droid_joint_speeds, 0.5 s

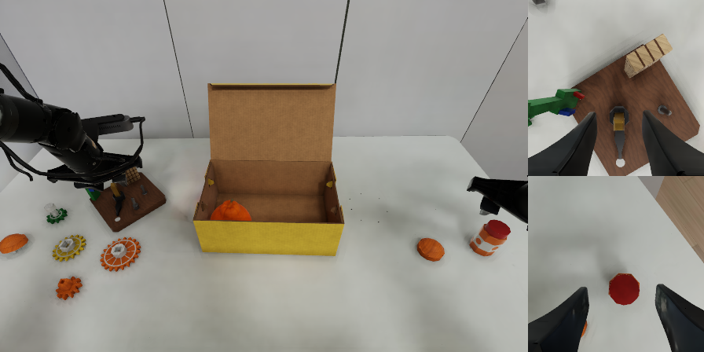R joints -16 87 -42 -21 20 35, 316 -429 108, 41 -26 -87, -56 -83 -1, 61. L joints 0 112 -71 15 28 -26, 454 317 71, 40 10 -91, 23 -97 0, 41. Camera 15 -16 491, 73 1 -68, -1 -100 -2

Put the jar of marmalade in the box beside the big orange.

[0.01, 0.00, 0.00, 0.00, 0.00, -0.01, 0.38, 0.00, 0.00, 0.00, 0.00, 0.00, 0.00, 0.58]
